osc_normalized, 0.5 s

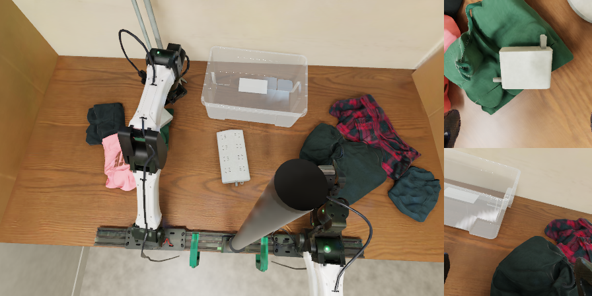R 237 -256 189, 99 -4 -15, 0 -97 23, 93. L 441 253 155, 3 31 -95, 76 -62 -18, 93. Camera -15 31 935, 36 1 -93, 5 -100 1

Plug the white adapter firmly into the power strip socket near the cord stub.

[0.000, 0.000, 0.000, 0.000, 0.000, 0.000, -1.00, -0.012, -0.005, -0.033, 0.003, 0.010, -0.006, -1.00]
